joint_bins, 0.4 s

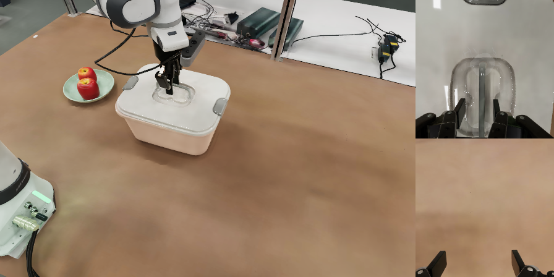R joints 7 4 -10 -83 1 90 -3, 586 -546 484, 6 0 -100, 1 -100 0, 87. L joints -13 -1 -23 -133 1 132 53, 421 245 191, 0 0 -100, -100 -3 0, 42. Camera -137 -78 728, 59 22 -78, 36 -93 1

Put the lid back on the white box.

128 128 128 128 128 128 128 253 128 111 130 144 120 97 134 120
